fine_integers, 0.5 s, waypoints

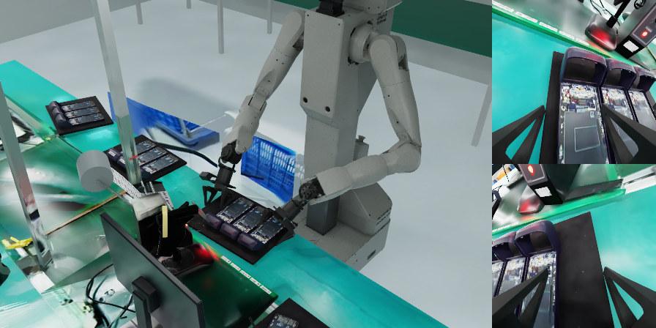R 722 -23 13, 71 25 -66, 0 -94 -35, 90. L 702 238 11, 77 -21 -60, 3 -93 37, 90. Base. Camera 1766 1148 1276, -60 -57 -56, -69 72 0
72167,-2309,1279,-25844,1938,-10784,9000,70194,23820,1143,25351,2637,11953,9000,0,0,0

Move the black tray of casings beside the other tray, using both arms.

72037,-5886,2025,-25320,1550,-10325,8895,70389,20293,2041,25339,2572,11884,8923,0,0,0
